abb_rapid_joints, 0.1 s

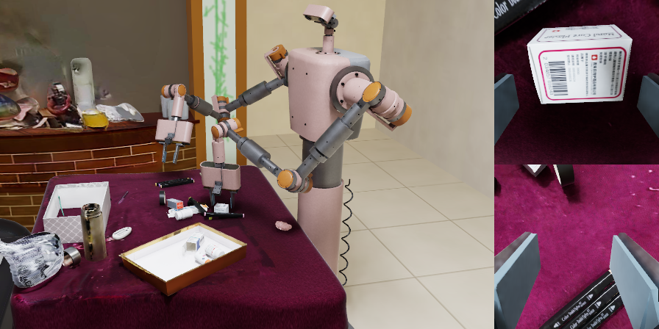R joints 144 -61 -118 -85 62 96 -25, 544 -271 137, 29 39 -88, 82 -58 1, 40. L joints -126 -105 153 -79 -34 103 -123, 406 -4 40, -9 -11 -99, 78 -62 0, 70. Camera 945 1739 857, -32 -88 -34, -94 34 0
T_ROB_R: MoveAbsJ [144.4,-60.9,-117.9,-84.7,61.8,96.3,-25.0], vmax, fine, tool0;
T_ROB_R: g_MoveTo 40.2;
T_ROB_L: MoveAbsJ [-125.7,-104.7,153.1,-79.4,-34.1,102.8,-122.7], vmax, fine, tool0;
T_ROB_L: g_MoveTo 70.5;

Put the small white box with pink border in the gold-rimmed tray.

T_ROB_R: g_MoveTo 40.3;
T_ROB_L: MoveAbsJ [-124.8,-104.6,153.8,-78.1,-33.1,101.2,-122.4], vmax, fine, tool0;
T_ROB_L: g_MoveTo 71.2;
